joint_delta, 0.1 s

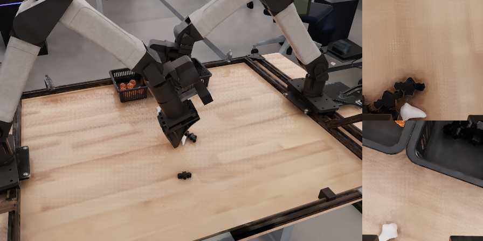R joints -6 128 92 -41 20 57, 119 -30 18, 38 13 -91, 32 -95 0, 16. L joints -11 121 79 -24 0 0, -45 29 17, -4 -39 -92, -99 10 0, 19. Camera -727 264 595, 77 -29 -57, -35 -94 0

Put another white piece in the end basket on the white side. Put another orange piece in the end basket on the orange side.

R503478515473502504484 L500500500500500500481
